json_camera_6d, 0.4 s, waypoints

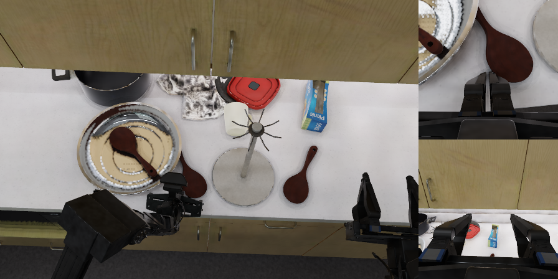R 300 69 598, 8 -92 39, 100 7 -4, 65. L -88 158 1051, 7 -25 96, 99 13 -4, 3. Camera 1021, 2 -47 -88
{"right": {"position": [0.300, 0.069, 0.598], "rotation": [-0.005, -0.394, -0.919, 0.997, 0.071, -0.036], "gripper": 0.065}, "left": {"position": [-0.088, 0.158, 1.051], "rotation": [0.120, -0.958, -0.260, 0.990, 0.135, -0.039], "gripper": 0.003}}

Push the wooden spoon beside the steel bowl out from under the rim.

{"right": {"position": [0.299, 0.069, 0.598], "rotation": [-0.004, -0.393, -0.920, 0.997, 0.071, -0.034], "gripper": 0.065}, "left": {"position": [-0.069, 0.156, 1.051], "rotation": [0.119, -0.961, -0.248, 0.990, 0.135, -0.048], "gripper": 0.001}}
